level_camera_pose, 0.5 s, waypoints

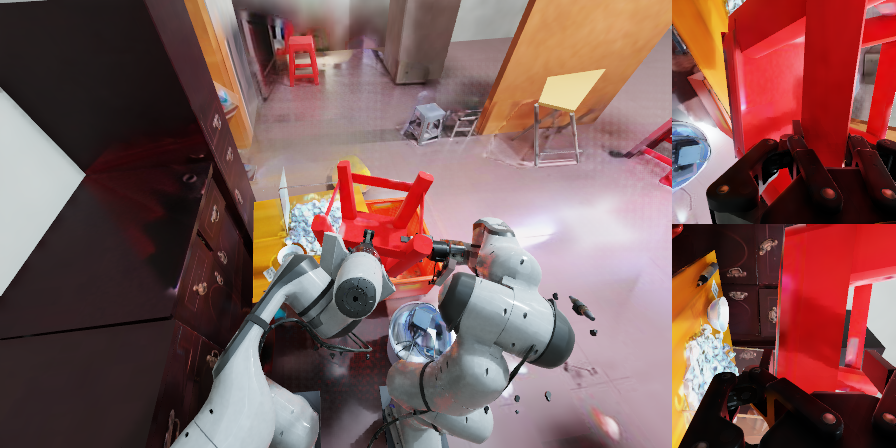R 197 792 532, -99 -6 11, 5 -100 -2, 89. L 73 645 435, 15 65 74, 18 -76 63, 35. Camera 1544, -2 78 63, 100 3 0
R549698383401494511505400498089 L518661359515565574518424563035

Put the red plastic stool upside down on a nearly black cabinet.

R557707383401496511504400499089 L517656358516563576516422561000
